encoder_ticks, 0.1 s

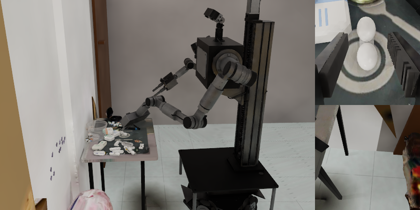R joints 64 -68 -68 -139 27 64 2, 310 -411 152, 79 -3 -62, 0 -100 4, 92. L joints -114 -104 146 -73 -7 54 -8, 521 -61 45, 43 -54 -72, -78 -63 0, 30. Camera 519 1773 860, -10 -93 -34, -99 10 0
2771,1270,1277,462,2361,2782,2071,92,747,870,3713,1223,1963,2658,1951,30

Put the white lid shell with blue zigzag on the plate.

2771,1270,1277,462,2361,2782,2071,92,681,939,3681,1165,1813,2735,2066,67
